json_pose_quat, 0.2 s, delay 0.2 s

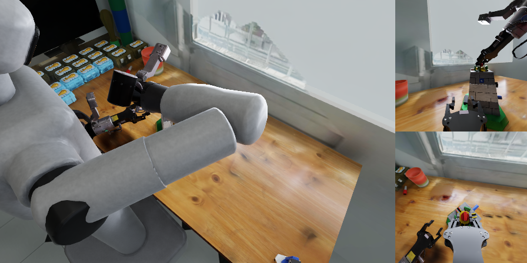R 402 21 223, 73 19 -66, 25 -97 0, 29. L 345 142 107, 93 -35 9, -35 -94 0, 51. Camera 49 -447 735, 45 43 -78, 69 -73 0
{"right": {"position": [0.402, 0.021, 0.223], "rotation": [0.053, -0.903, -0.112, -0.412], "gripper": 0.029}, "left": {"position": [0.345, 0.142, 0.107], "rotation": [0.131, 0.664, -0.120, 0.726], "gripper": 0.051}}

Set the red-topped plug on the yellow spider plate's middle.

{"right": {"position": [0.402, 0.020, 0.223], "rotation": [0.052, -0.903, -0.108, -0.413], "gripper": 0.037}, "left": {"gripper": 0.052}}
